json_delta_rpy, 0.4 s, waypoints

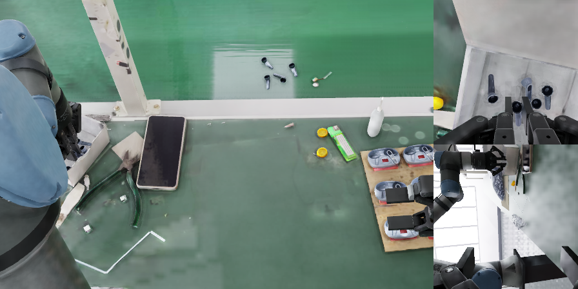R 347 -169 151, 2 98 -20, -1 -20 -98, 87. L 525 383 33, -1 0 -100, 96 -26 -1, 12. Camera -1 2 879, 54 10 -84, 5 -100 -9

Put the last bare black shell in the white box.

{"right": {"position": {"x": 0.0, "y": 0.0, "z": 0.2}, "rotation": {"roll": -0.4, "pitch": -0.2, "yaw": 0.0}}, "left": {"position": {"x": 0.5, "y": 0.0, "z": 4.4}, "rotation": {"roll": 0.2, "pitch": 0.2, "yaw": 0.2}, "grip": 0.31}}
